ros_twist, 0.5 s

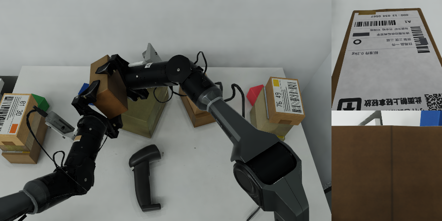R 439 115 226, 28 82 -50, -13 -49 -86, 79. L 385 119 233, 98 -20 -4, 13 49 86, 83. Camera -19 -9 779, 55 -3 -83, -1 -100 3

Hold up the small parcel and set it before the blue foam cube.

right_twist: {linear: {x: 0.000, y: 0.000, z: 0.001}, angular: {x: 0.00, y: 0.00, z: 0.00}}
right_gripper: {position: 0.094}
left_twist: {linear: {x: 0.000, y: 0.000, z: 0.001}, angular: {x: 0.02, y: -0.02, z: 0.00}}
left_gripper: {position: 0.043}
